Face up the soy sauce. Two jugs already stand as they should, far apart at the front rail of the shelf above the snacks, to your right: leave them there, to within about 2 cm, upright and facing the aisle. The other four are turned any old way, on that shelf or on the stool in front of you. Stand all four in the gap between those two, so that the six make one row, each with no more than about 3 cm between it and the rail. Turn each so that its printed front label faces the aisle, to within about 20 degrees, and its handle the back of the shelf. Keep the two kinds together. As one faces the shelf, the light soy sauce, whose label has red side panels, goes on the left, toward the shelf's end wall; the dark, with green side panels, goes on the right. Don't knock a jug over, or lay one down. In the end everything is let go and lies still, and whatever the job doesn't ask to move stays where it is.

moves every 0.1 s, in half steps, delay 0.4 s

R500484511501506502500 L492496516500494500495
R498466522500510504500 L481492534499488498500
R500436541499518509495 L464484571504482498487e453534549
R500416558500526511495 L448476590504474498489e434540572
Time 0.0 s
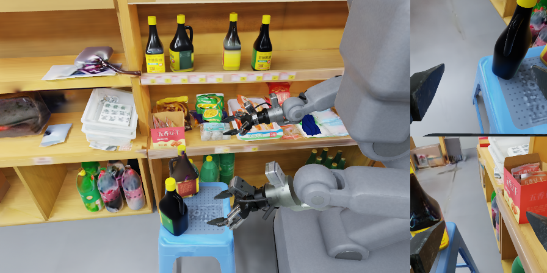C537 R512661480404527494494500600089e669603493 L499657372418555517522503597088e649611342

R501398566501530513492e520486496 L442478601503474497478
R502388573502534514494e513490501 L439480600504474498483
R498384570503532514492 L451488570504480498489e414524533
R497384568503532514495 L463496552501490497500e425518500
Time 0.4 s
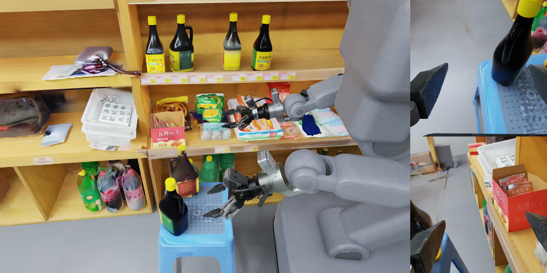C537 R512650488403522507507500600086e671602491 L493656381418557504507504600077e642615351

R499382576504534516493 L479498522
R499382578504534516495e477516507 L492500512
R498382581506536515492e461522520 Le482502466
R493382572508534514494 Le477502455
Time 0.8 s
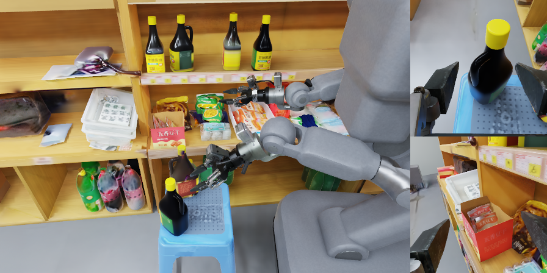C537 R513628503406513531531499595077e672602489 L483653395419558492491501600061e628620363

R496394558508536514493 L496496500
R501404549507538512500e426542498 L497496503
R502424525505536511495e416540506 Le477500460
R497426503506532510500 Le470500447
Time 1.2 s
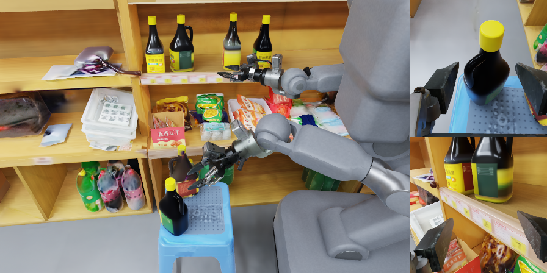C537 R513607520416503555554498584070e666606487 L483653396419559492491502600061e623621360

R502440484505534507500 L497496499
R508446473502536506500e397536464
R503462466500528504500e410524481 L503504501e470496454
R497464467502518506500 Le462494444
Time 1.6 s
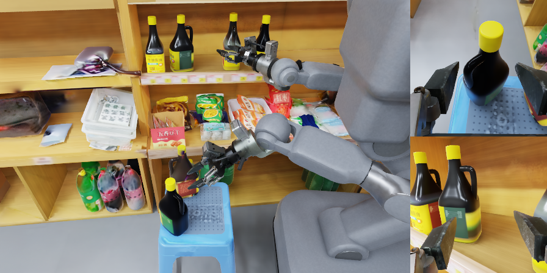C537 R516590528435494576576498565064e651615484 L482653396419558492491502600061e620621355

R499484481502510504500 L498498496
R496496491
L504504498
L504504498
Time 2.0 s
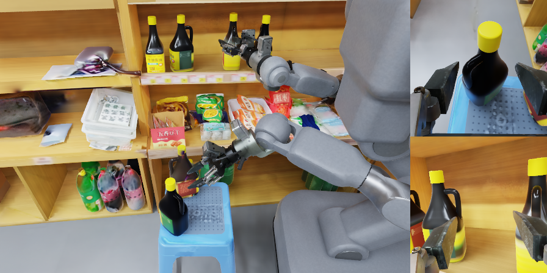C537 R519581524454491588589499546064e636620478 L482653396419558492492502600061e617621350

hold
hold
hold
hold
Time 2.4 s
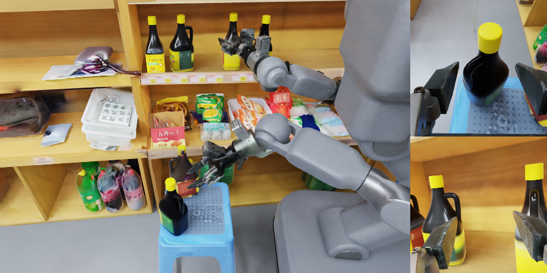C537 R518581523455491589589500545064e633621476 L482653396419558492492502600061e615621348

hold
hold
R505494517503504501500
R511488532505510502500
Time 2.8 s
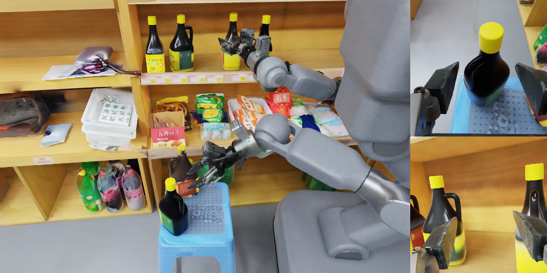C537 R518580523455490589589500545064e633621476 L482653396419558492492502600061e615621347

R524474564512520504500
R531466582516526507500
R533466592517532506500
R533468592517534504500
R522478571512528502500
